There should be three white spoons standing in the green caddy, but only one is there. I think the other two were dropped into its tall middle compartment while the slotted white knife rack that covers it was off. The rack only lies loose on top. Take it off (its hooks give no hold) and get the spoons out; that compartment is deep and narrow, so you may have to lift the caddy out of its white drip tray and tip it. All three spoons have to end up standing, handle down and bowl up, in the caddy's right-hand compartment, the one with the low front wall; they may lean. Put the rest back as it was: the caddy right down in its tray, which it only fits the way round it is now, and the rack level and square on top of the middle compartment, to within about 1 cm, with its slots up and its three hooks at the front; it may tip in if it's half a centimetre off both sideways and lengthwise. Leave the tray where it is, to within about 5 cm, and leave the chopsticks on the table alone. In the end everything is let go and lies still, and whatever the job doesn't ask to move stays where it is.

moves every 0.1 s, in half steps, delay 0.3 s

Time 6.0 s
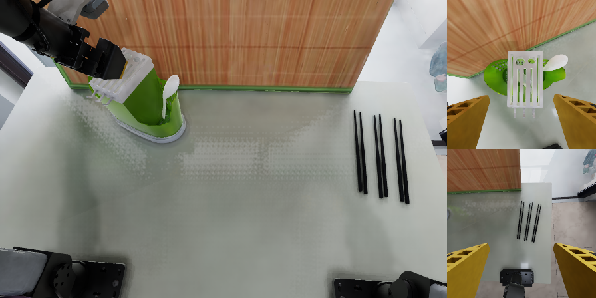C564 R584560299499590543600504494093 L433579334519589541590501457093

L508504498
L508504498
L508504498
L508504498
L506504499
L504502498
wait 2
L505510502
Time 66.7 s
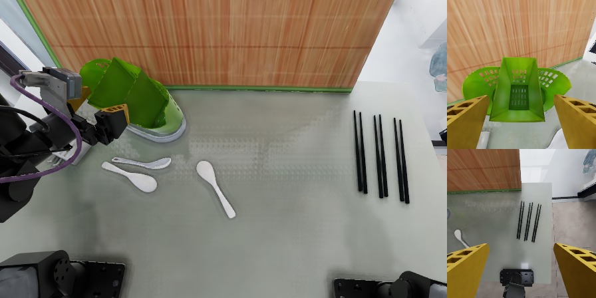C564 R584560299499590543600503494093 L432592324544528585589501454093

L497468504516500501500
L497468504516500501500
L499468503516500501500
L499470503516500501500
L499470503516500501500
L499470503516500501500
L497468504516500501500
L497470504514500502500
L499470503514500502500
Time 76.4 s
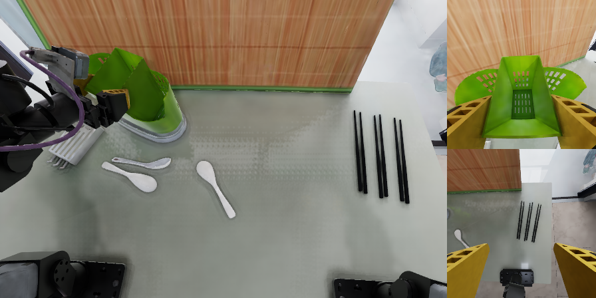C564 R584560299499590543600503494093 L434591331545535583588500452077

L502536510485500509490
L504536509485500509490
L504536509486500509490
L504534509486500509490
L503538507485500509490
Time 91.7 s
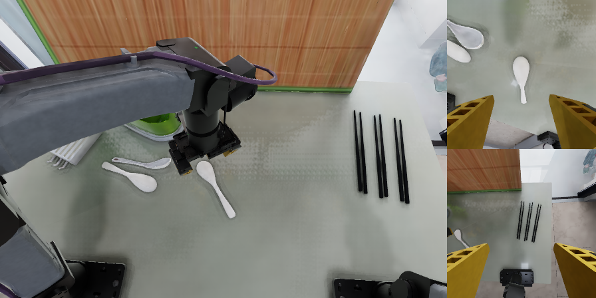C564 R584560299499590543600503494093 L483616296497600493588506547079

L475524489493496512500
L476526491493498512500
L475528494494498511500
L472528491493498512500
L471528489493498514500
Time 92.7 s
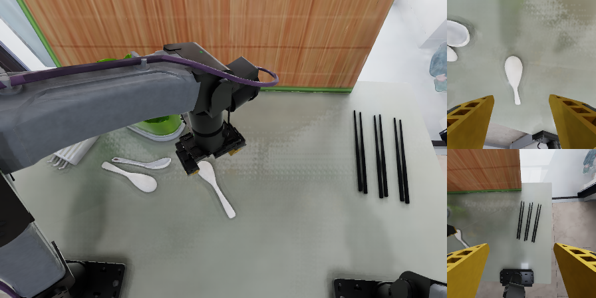C564 R584560299499590543600503494093 L486618297501600493587503549079

L459524479489498518500
L459522479489498518500
L459522479489498518500
L459524479489498518500
L459524479489498518500
L459524479489498518500
L459522479489498518500
L459522479489498518500
L463520482490498516500
L464516484490498516500
L464516484490498516500
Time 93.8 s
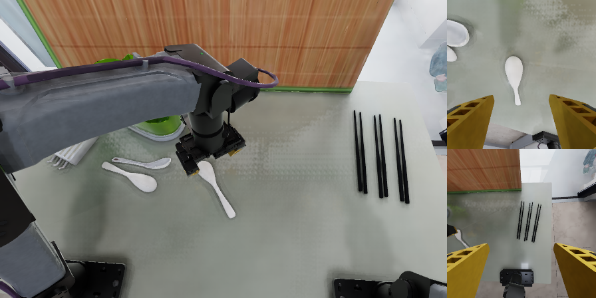C564 R584560299499590543600503494093 L486619297500600493587503549079

L464516484492498515500
L466514483492498515500
L466514483492498515500
L467512487492498515500
L467512487492498515500
L467512487492498515500
L467512487492498515500
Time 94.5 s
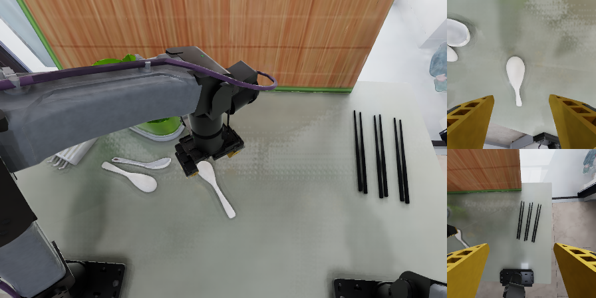C564 R584560299499590543600503494093 L486619296499600492587505549079

L467512487492498515500
L469510486493498512500
L475506485493498510500
L482502489495500509500
L488500493498500505500
L489500494
L491500495
L491500495
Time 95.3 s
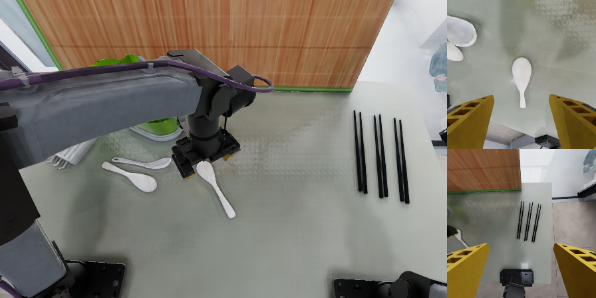C564 R584560299499590543600503494093 L483621295496599489586509550079

L488510499501500502500
L485520500504500498500
L482536508508498494493
L489538518514498487493
L503522525517500483500
L514510531520502482500
L522502532519504480500
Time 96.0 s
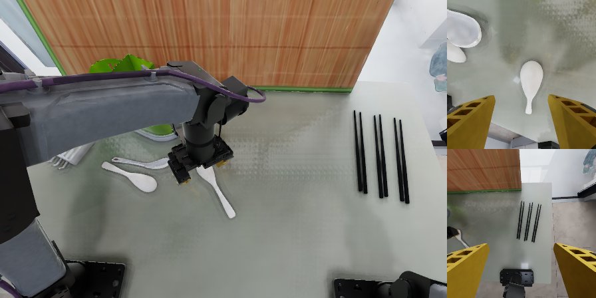C564 R584560299499590543600503494093 L479627293493599486585514551074

L517502527518504483500
L515492524517504483500
L517490523516506486500
L519488522514506487500
L518494520514506487500
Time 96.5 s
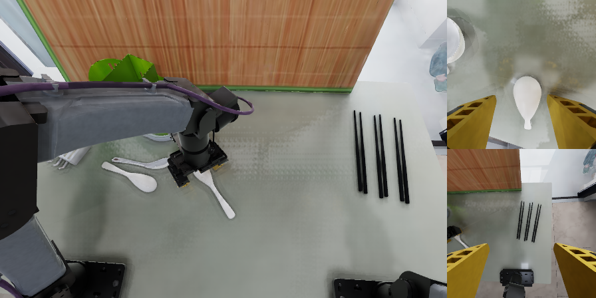C564 R584560299499590543600503494093 L477634294496599489584509553073

L517494518512504488500
L517498518513504490500
L517502518513504490500
L517502518513504490500
L517502518513504490500
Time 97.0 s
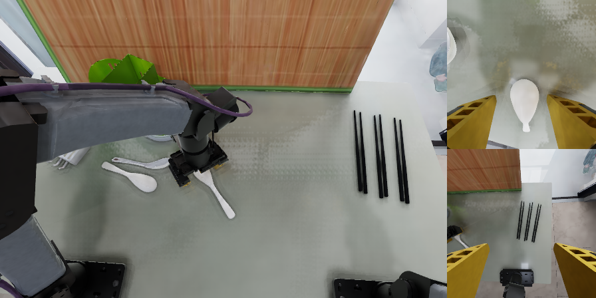C564 R584560299499590543600503494093 L478635295498600490585507553072

L517502517511504490500
L517502517511504490500
L517502517511504490500
L515502517511504490500
L517502517511504490500
L517502517511504490500
L517502517511504490500
L517502517511504490500
L517502517511504490472
L517502517511504490472
L511500515510504493485
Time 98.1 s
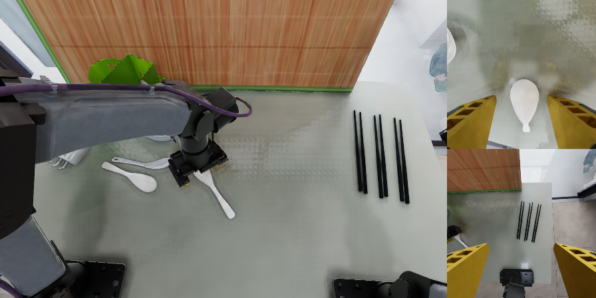C564 R584560299499590543600503494093 L478635295499600491585506553072

L503498507505504497500
L503498507505504497500
L503498507505504497500
L503498507505504497473
L503498507505504497473
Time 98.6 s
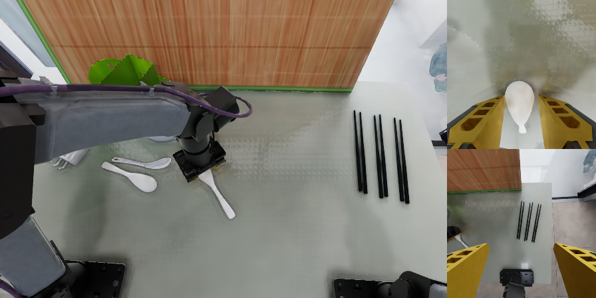C564 R584560299499590543600503494093 L480635297502600494585502553045

L500498504504502500479
L500498504504502500479
L500498504504502500479
L500498504
L500498504
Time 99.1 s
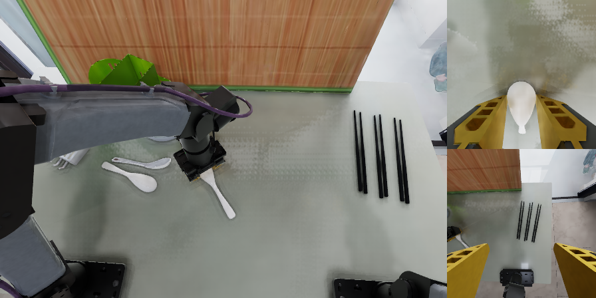C564 R584560299499590543600503494093 L480635297503600494585501552038

L500498504
L500498504
L500498504
L503476501
L507452497
L511430495
L513406494
L511384506522506505490
L507372514537510509490
L489368527548512517490
L474370543554510521490
L459366559557510522490
L450360568558512524490
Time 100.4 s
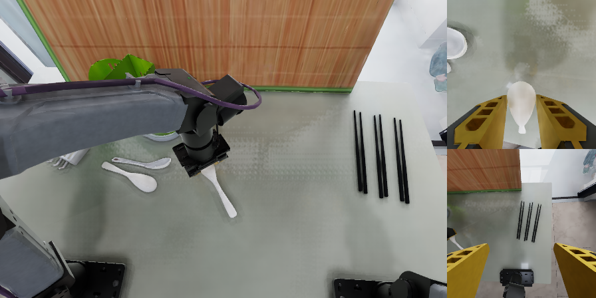C564 R584560299499590543600503494093 L482624297501600502588499548038

L444348575560514525490
L442338580560516525490
L455372559546512518490
L446368560547510520490
L439362564550512521490
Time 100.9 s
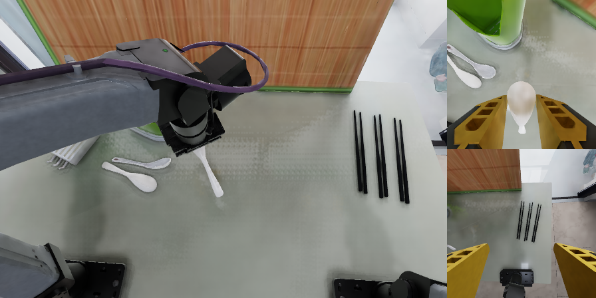C564 R584560299499590543600503494093 L476605307490594532591496541038

L435342572557514522490
L452362558549510515490
L457356560553512515490
L461356562556512516490
L456344571563514517490
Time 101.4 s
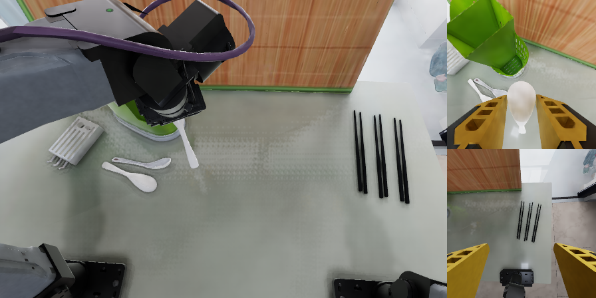C564 R584560299499590543600503494093 L467589317483583553594498533038

L464366556553508510490
L468370550556510511490
L471382547558510515490
L473390546560510516490
L477388546564508514490
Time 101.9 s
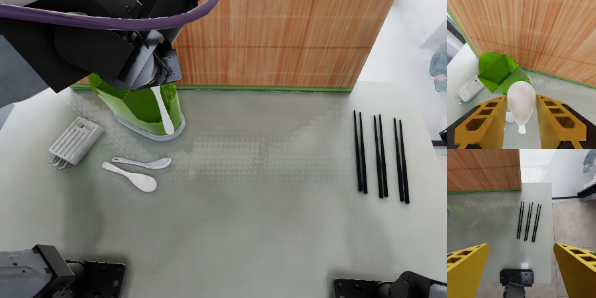C564 R584560299499590543600503494093 L460572326481567572597501525038

L487404539554506508490
L496420533543502502490
L497430526533498496490
L494442516528496494490
L493454510523496493490
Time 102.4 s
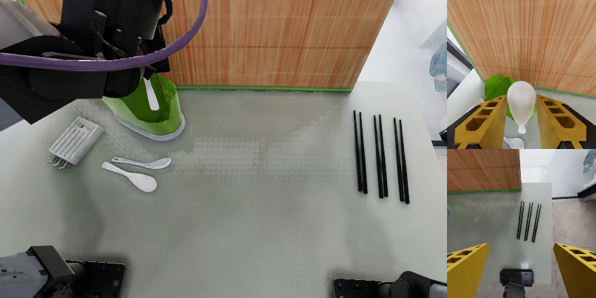C564 R584560299499590543600503494093 L457565332482547586598508516038

L492460506519496493490
L491454504519494493490
L491450504520494491490
L491450504520494491490
L490452502518494492490
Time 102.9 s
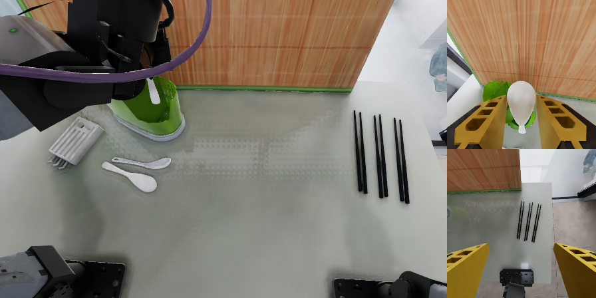C564 R584560299499590543600503494093 L457565335483543589599508515038

L490448502518494492490
L490448502518494492490
L490448502518494492490
L490448502518494492490
L490448502518494492490
L490448502518494492490
L492452502516496492490
L494460501513498494490
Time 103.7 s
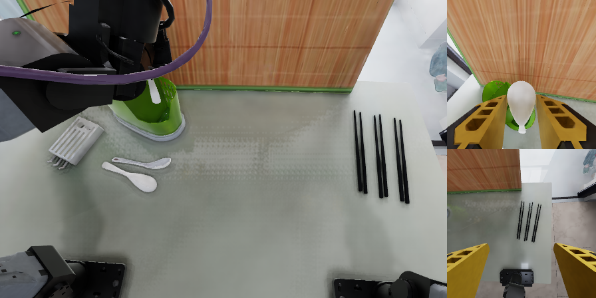C564 R584560299499590543600503494093 L457565335483542589598508515038

L496474502507498497490
L499486503
L499490503
L501490502
L501490502
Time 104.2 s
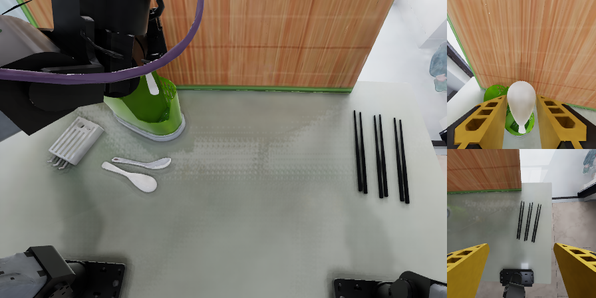C564 R584560299499590543600503494093 L456560335482536591598504518038

L501490502
L501490502
L501490502
L501490502
L501492502
L501490502
L501492502
L503492501
L503492501
L503492501
L504496503505504497490
L504500503507508497490
L509514505515516495490
L512530503522524494490
L520548506522528494490
L527548511523528492490
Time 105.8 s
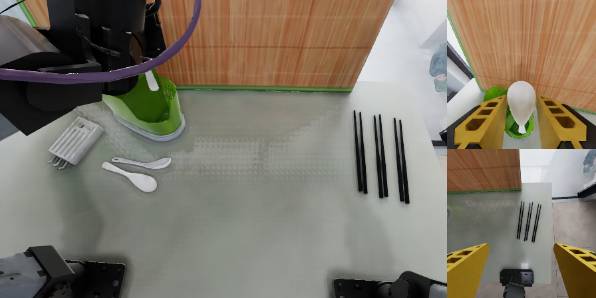C564 R584560299499590543600503494093 L456558335482533593598503518038

L529548511518522492490
L528550507515518491490
L525554506511514490490
L522566505506512493490
L522574505501512497490
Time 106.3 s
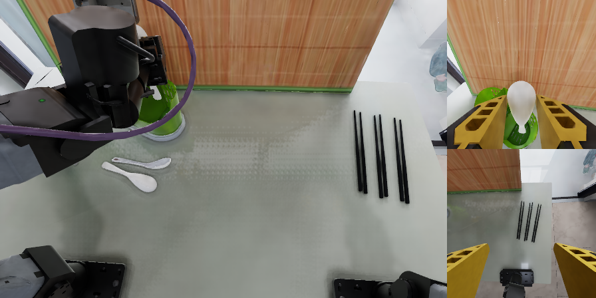C564 R584560299499590543600503494093 L455569336490525596600501510038

L520580504497510499490
L517576503496510500490
L516570501496510500490
L515568500494510501490
L515566500493510503490
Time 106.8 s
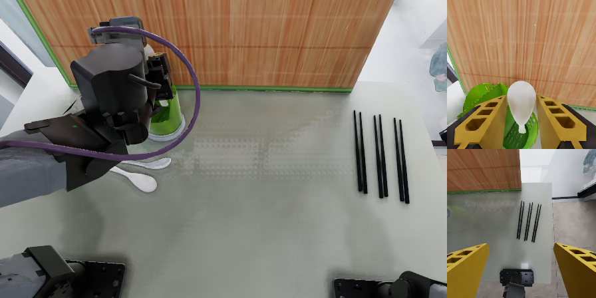C564 R584560299499590543600503494093 L455578336492521597600498509038

L514564498491510504490
L512562497491510504490
L512554497491510504490
L512554497491510504490
L511554495489510505490
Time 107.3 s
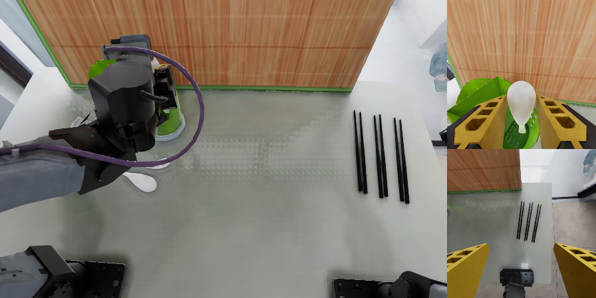C564 R584560299499590543600503494093 L456585336492521597600499509038

L511554495489510505490
L510556493489510505490
L510558493487510506490
L510556493487510506490
L511550495489508505490
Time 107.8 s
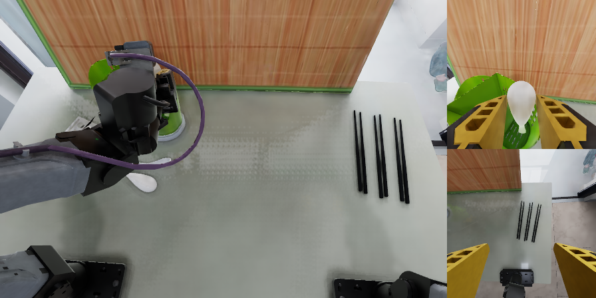C564 R584560299499590543600503494093 L456588336492522597600500508038

L511546495490508502490
L511544495490508502490
L513542494490510502490
L513542494490510502490
L513542494490510502490
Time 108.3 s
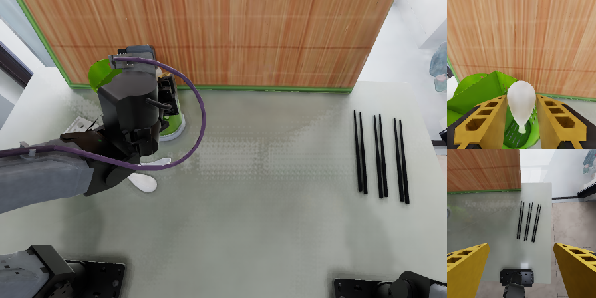C564 R584560299499590543600503494093 L456590336492524597600501508038

L511542495490510502490
L511542495490510502490
L508536494492508502490
L507528497494506501490
L506526495494506501490
L507526497494506501490
L507526497495506503490
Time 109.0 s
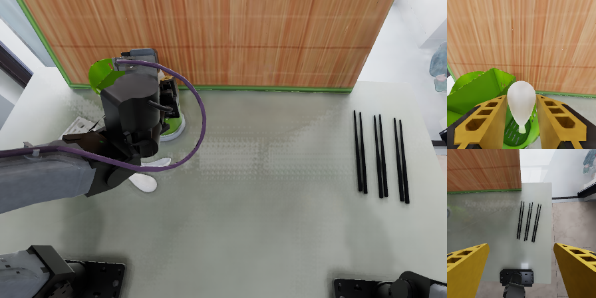C564 R584560299499590543600503494093 L456592336493525597600502506038

L506526495495504503490
L505526496495504503490
L505526496495504503490
L505526496495504503490
L505524496495504503490
L505526496495504503490
L505522497496504500490
L505518497
L507516497
L505516497
L505516497
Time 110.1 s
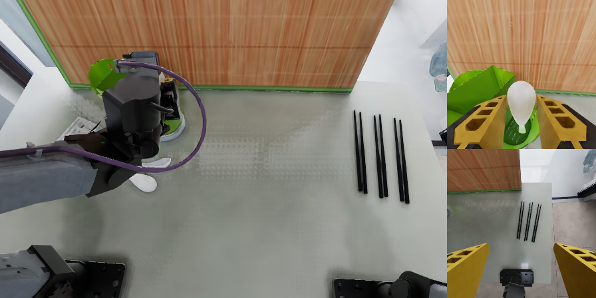C564 R584560299499590543600503494093 L456593336494526596600503506038

L505516497
L505516497
L505516497
L505514497
L504506498
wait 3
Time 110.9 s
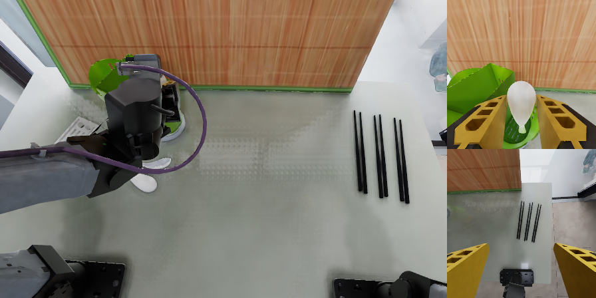C564 R584560299499590543600503494093 L457595335495527596600503505038

hold
hold
L502504499
L502506499
L502508499500500500514
L502506499
L502504499500500500509
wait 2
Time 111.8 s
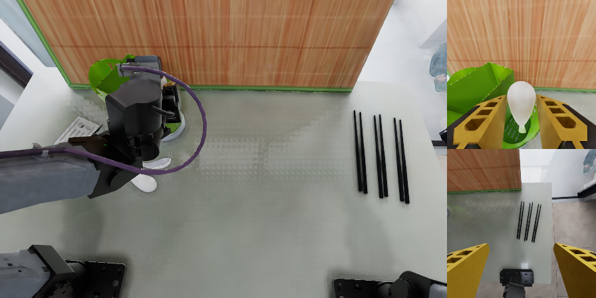C564 R584560299499590543600503494093 L457596335495527596600503504045

L502504499
L502504499
L500504500
L500492491
L500478482
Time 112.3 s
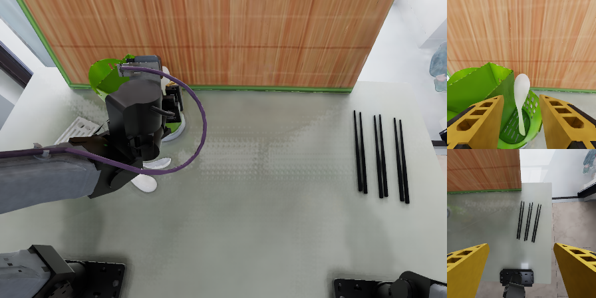C564 R584560299499590543600503494093 L457596335495527596600503504049

L500462471497500504500
L497444461495500504500
L498448459488508512500
L496462462481516520500
L496478469473522528500
L504490470471530531500
L505496469468536535500
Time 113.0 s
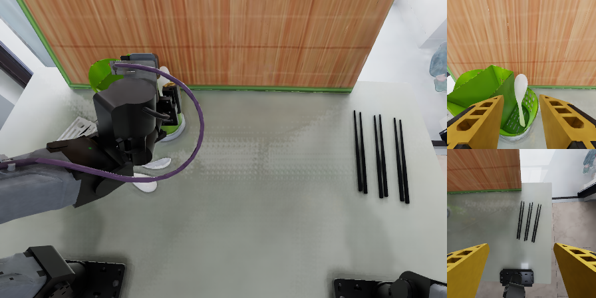C564 R584560299499590543600503494093 L457591330498530596600505501049

L501498469468536535500
L500496467468538535500
L504496465468538535500
L502498462467540533500
L500498458467540533500
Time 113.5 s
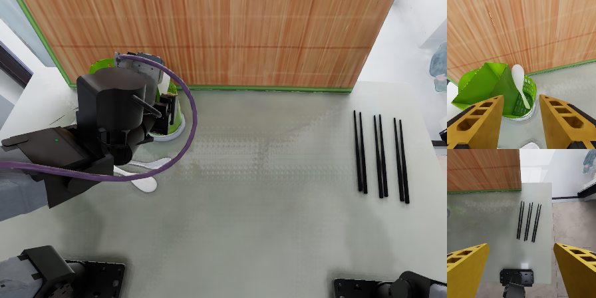C564 R584560299499590543600503494093 L458591325508546588596519481049

L497500455467540533500
L496500453469540532500
L494500454469540532500
L493504452469540532500
L491506453469540532500
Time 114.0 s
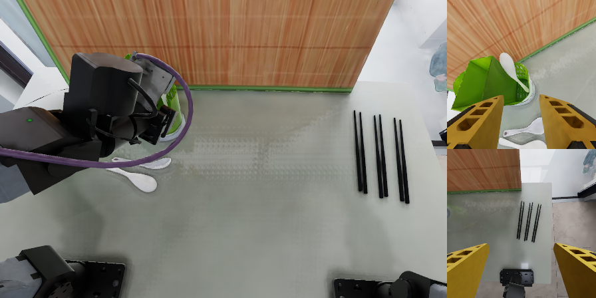C564 R584560299499590543600503494093 L458594320515565575585530457049

L491514453467540533500
L489520452464540537500
L489524452464540537500
L486522451463540535513
L483520450463540535513
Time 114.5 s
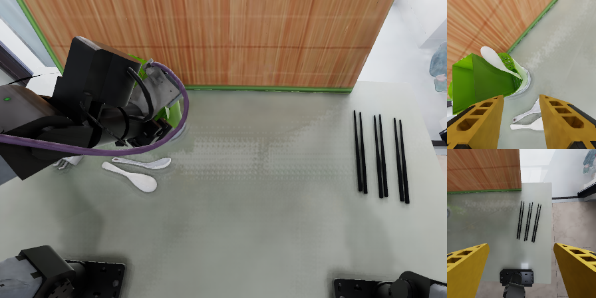C564 R584560299499590543600503494093 L458597314517579559567535434049

L483518450463540535508
L482518451463538535500
L482518451461540534500
L482518451461540534500
L479516450461540534500
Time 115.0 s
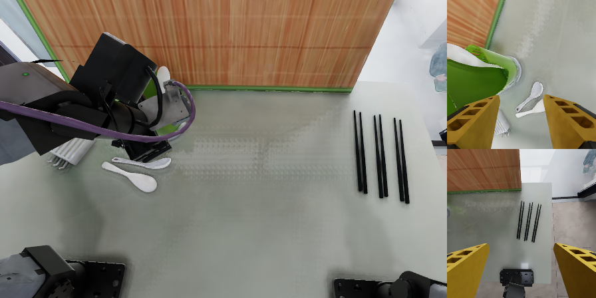C564 R584560299499590543600503494093 L457602308511591540544532416062

L479514450461540534500
L477512451459540535500
L477510451459542535500
L477510451459542535500
L475508452458542537500
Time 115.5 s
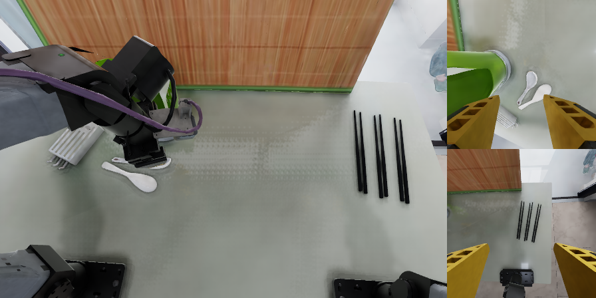C564 R584560299499590543600503494093 L456608305500598522521521405062

L474506455459542539500
L472502458459542539500
L468502460460540538500
L465500463462538537500
L469502471472528531500
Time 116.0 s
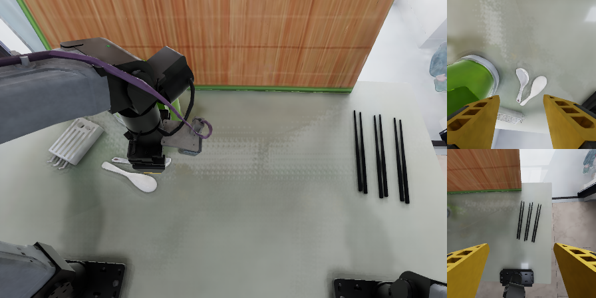C564 R584560299499590543600503494093 L456613302487599504498504400062

L471498476480520523500
L475496479484514518500
L475496481488510517500
L479502483489508514500
L480504485489508514500
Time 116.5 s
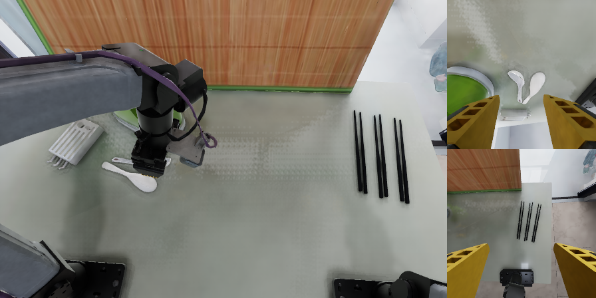C564 R584560299499590543600503494093 L455618301477597495484492402062

L480504485491508513500
L479502483489506514500
L478500482489506514500
L476500478489506514500
L476498478489506514500
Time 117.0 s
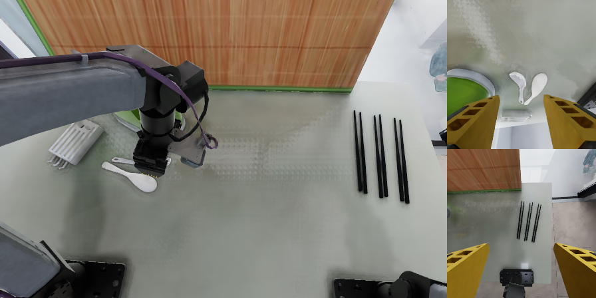C564 R584560299499590543600503494093 L456619301477597496483492402062

L475496479489506514500
L474496477487506515500
L474496477487506515500
L474496477487506515500
L474496477487506515500
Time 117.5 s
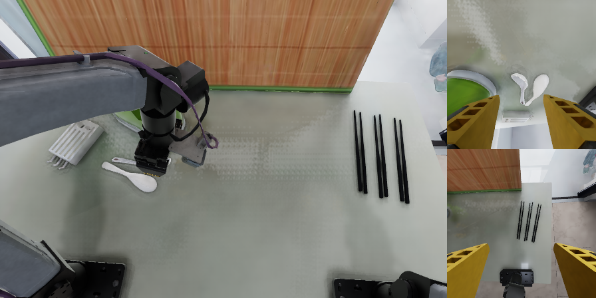C564 R584560299499590543600503494093 L456619302477597497482492402062

L473496475487506515500
L475496474487506515500
L476496476487504515500
L476496476489504514500
L476496476489504514500
L476494476489504514500
L477494475488504512500
L477494475488504512500
